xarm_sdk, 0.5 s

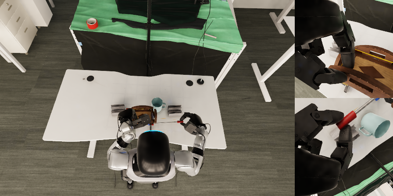R 264 -202 140, 15 70 -69, 97 3 25, 11, tips 4 74 128, 3 93 124, -44 44 62. L 252 82 187, 2 -25 -97, -100 -5 -1, 10, tips 18 -73 127, 17 -86 129, -33 -36 59. Camera -133 37 1129, 50 -3 -87, -1 -100 2
right.set_servo_cartesian([264.0, -201.8, 139.8, 160.2, -42.4, 105.6])
right.set_gripper_position(89)
right.move_thumb(4.5, 74.4, 128.4)
right.move_index(3.1, 92.9, 123.7)
right.move_middle(-43.6, 44.5, 62.1)
left.set_servo_cartesian([251.9, 81.9, 187.1, -179.7, -14.4, -87.1])
left.set_gripper_position(85)
left.move_thumb(18.0, -73.1, 127.0)
left.move_index(17.5, -86.2, 129.5)
left.move_middle(-32.8, -36.5, 59.0)

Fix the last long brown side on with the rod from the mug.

right.set_servo_cartesian([266.6, -199.5, 119.6, 159.9, -43.3, 106.0])
right.set_gripper_position(0)
right.move_index(3.1, 93.2, 123.8)
left.set_servo_cartesian([249.7, 78.8, 171.2, -180.1, -14.7, -87.5])
left.set_gripper_position(0)
left.move_index(17.4, -86.3, 129.5)
